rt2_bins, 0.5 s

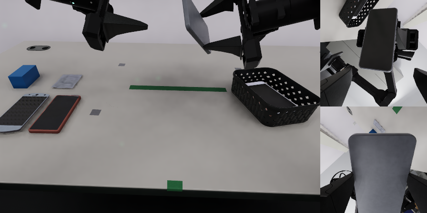R 328 -79 191, 16 94 -31, -69 -12 -72, 70. L 298 45 240, -2 -98 -20, 69 -16 71, 79. Camera -100 10 302, 81 1 -59, 2 -100 1

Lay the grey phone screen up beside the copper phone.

0 126 141 134 149 135 110 66 124 120 134 118 136 131 1
